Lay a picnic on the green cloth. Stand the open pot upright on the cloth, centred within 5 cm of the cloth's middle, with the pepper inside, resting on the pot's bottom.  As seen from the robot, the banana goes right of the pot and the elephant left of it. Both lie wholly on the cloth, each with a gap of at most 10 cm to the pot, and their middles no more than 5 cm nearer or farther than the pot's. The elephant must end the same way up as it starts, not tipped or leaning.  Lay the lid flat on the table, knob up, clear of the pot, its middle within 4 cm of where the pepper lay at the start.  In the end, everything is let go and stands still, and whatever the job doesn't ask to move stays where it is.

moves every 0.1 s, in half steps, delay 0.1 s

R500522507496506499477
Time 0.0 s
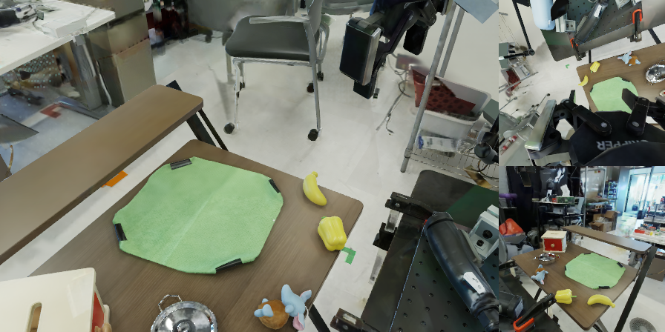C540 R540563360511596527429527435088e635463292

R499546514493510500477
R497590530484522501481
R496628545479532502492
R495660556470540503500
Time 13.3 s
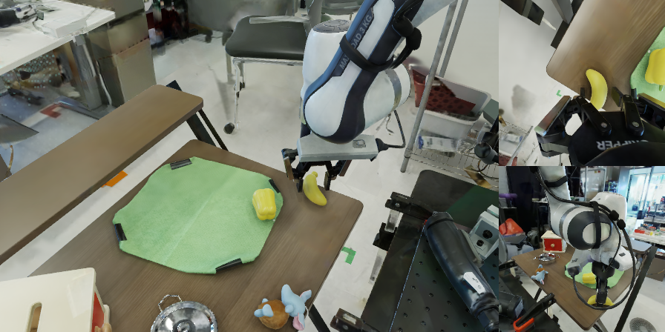C540 R533656412500600500401500489055e579499361

R494506505
R494506505
R496506505
R498506503
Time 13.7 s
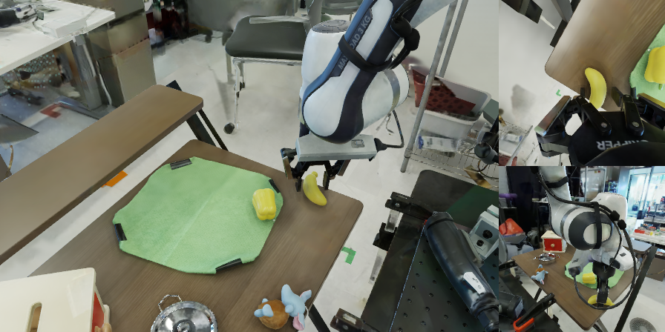C540 R533656413500600500401500489055e579500361

hold
hold
hold
hold
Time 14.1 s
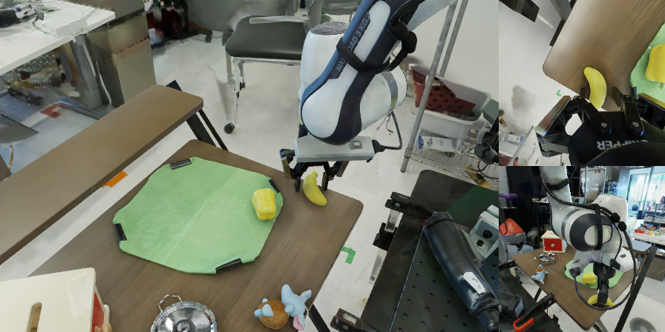C540 R532657413500600500400500491055e579501361

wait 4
R501498498
R501498498
R501498498498500499460
R501498498498500499460
R501498498498500499460
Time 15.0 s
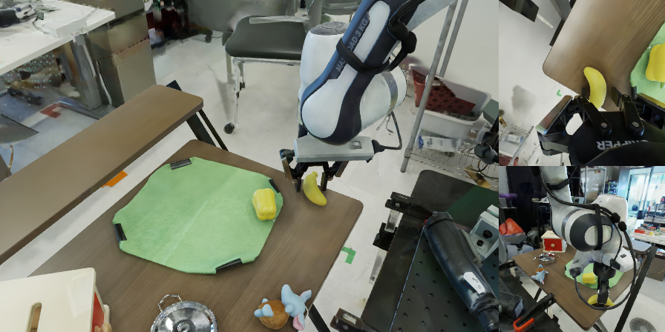C540 R532657413500600500400500491046e579501361

R501498498498500499460
R500498497500500500469
R500498497500500500472
R500498497500500500473
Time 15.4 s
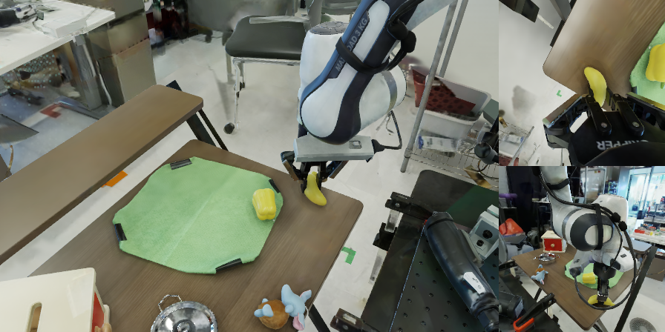C540 R532657413500600500400500491027e579500361

R501498498500500500473
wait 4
R496476499500494500490
R487456500500490500490
R455440506500462500490
R426432512500434500490
R398442516500410500490
R384458520500398500490
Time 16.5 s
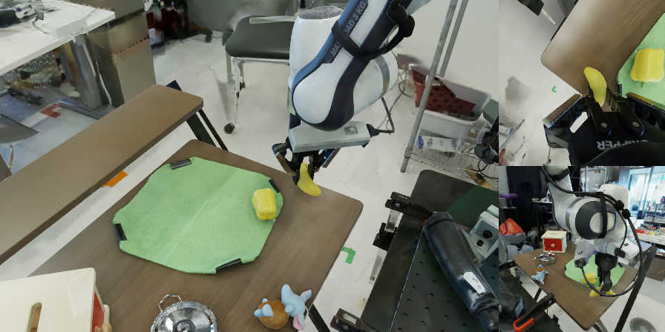C540 R526650414500600500404501473027e579498360

R379482527499394502490
R380502532499392502490
R381526538499394502490
R380544542499396502490
